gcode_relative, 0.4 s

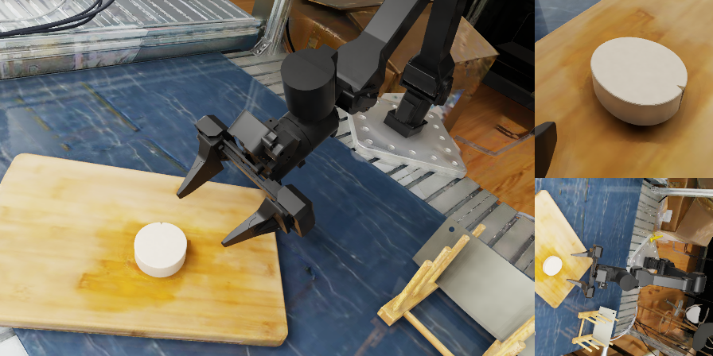R 546 33 57, 83 -1 -56, 0 -100 1, 84. Camera 832 291 427, -66 -45 -61, -70 67 27

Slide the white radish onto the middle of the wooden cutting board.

G91 G1 X33.1 Y0.9 Z-17.0 A0.0 B0.0 C0.0 S86.0
